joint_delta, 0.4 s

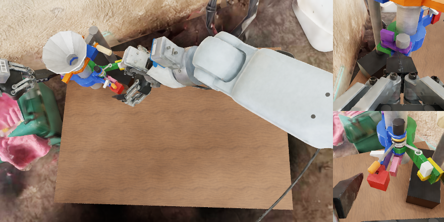R joints -13 40 -57 93 43 -6 -29, 418 5 263, 13 80 -59, 99 -17 -2, 96. L joints 40 -26 29 -86 -45 -18 39, 428 153 279, 32 -86 -39, -94 -34 -1, 0. Camera 147 -199 967, 26 11 -96, 3 -99 -11

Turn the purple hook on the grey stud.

R509458505526507503481505 L504519499513483479526525
